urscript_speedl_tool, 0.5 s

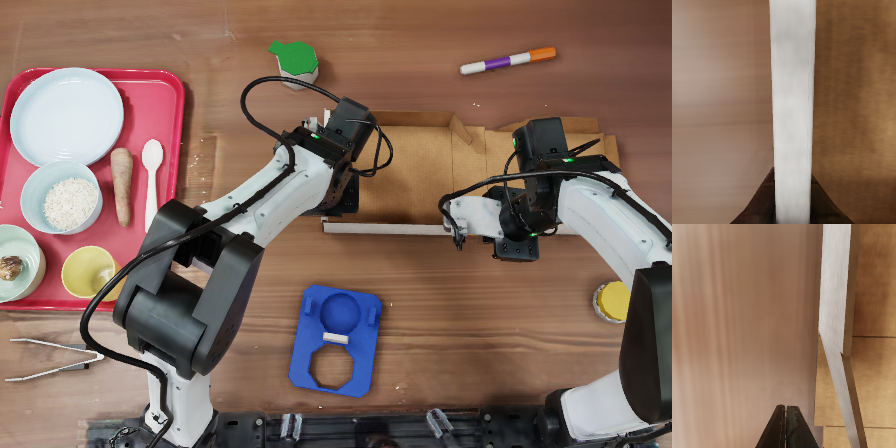R 217 862 235, -26 97 -1, 2 2 100, 0. L -24 874 301, 0 99 15, 100 0 -2, 8. Camera 905, -1 96 29, 100 1 0

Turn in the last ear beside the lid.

speedl(in_tool([0.023, 0.075, 0.007, 0.00, 0.00, -0.01]), a=5) # right
rq_move(255) # right
speedl(in_tool([0.000, 0.000, 0.000, 0.00, 0.00, 0.00]), a=5) # left
rq_move(255) # left
